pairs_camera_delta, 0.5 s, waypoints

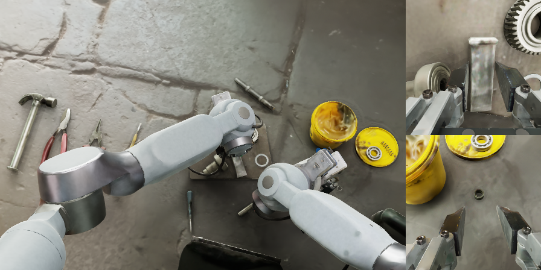R 320 93 1177, 55 -3 83, 52 79 -32, 37. L 85 50 1237, 9 26 96, 95 -31 -1, 28. Camera 1187, 0 -37 -93

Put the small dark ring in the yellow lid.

R: position x=+5 y=-1 z=+7 rotation rx=+0.0 ry=+0.0 rz=+0.0 grip=-1 | L: position x=-26 y=-19 z=-58 rotation rx=-1.9 ry=+6.5 rz=+5.8 grip=-28
